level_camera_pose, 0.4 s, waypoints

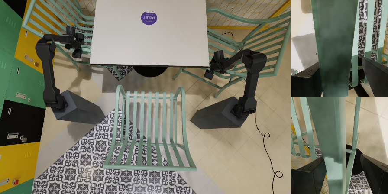R 487 1178 485, -6 94 34, -43 29 -86, 47. L -515 1191 657, 6 96 28, 19 -28 94, 48. Camera 1004, 0 98 21, 100 0 0
R622795371494594534457529414047 L371798414506596528519472594048

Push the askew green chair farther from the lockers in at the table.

R621795363493594533462528412046 L376796421505595531515469594046
